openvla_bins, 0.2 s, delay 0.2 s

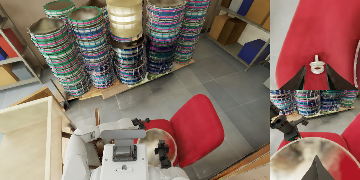R 190 404 1103, -6 -47 88, 100 -8 2, 0. L 77 364 1385, 35 38 86, 45 73 -51, 36. Camera 1763, -3 -65 -76

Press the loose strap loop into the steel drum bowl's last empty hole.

128 128 128 128 128 128 0 128 129 129 128 128 128 95
